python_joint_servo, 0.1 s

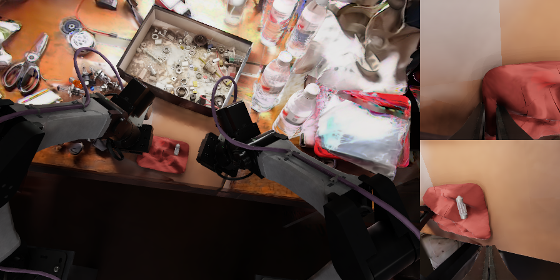R joints 35 103 57 -21 -18 51, 283 -46 61, 13 46 -88, -17 -86 -48, 0. L joints -29 111 60 -27 8 -29, 309 111 13, 13 -22 -97, -4 -97 22, 9. Camera 2 -2 850, 39 -7 -92, 11 -99 12
right.servo_j([0.616, 1.791, 0.993, -0.371, -0.311, 0.885])
right.gripper.move(0.000)
left.servo_j([-0.511, 1.929, 1.046, -0.466, 0.132, -0.502])
left.gripper.move(0.009)

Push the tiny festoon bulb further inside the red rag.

right.servo_j([0.565, 1.737, 0.758, 0.081, -0.405, 0.993])
left.servo_j([-0.514, 1.943, 1.050, -0.482, 0.115, -0.504])
left.gripper.move(0.006)
